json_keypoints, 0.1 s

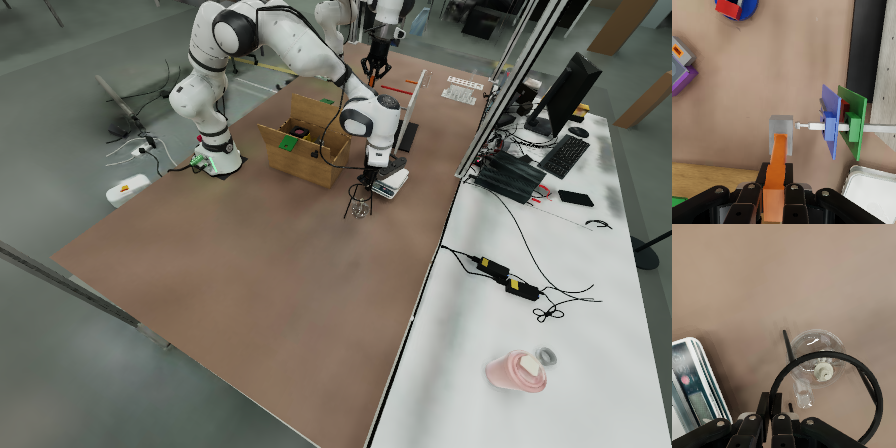R 660 -423 116, -1 0 -100, -39 -92 0, 8. L 463 -15 299, -3 -12 -99, 99 13 -4, 15. Camera 847 -1159 868, -23 55 -81, 88 47 7
{"right": {"points": [660.2, -423.2, 235.6, 665.0, -410.3, 115.5, 654.2, -436.4, 115.6]}, "left": {"points": [466.4, -0.5, 418.1, 480.2, -12.3, 298.2, 445.8, -16.7, 299.7]}}

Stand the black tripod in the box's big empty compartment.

{"right": {"points": [660.8, -423.7, 269.9, 664.0, -414.8, 149.8, 656.2, -433.4, 149.9]}, "left": {"points": [466.5, -0.6, 418.1, 472.9, -13.2, 298.5, 453.1, -15.7, 299.4]}}
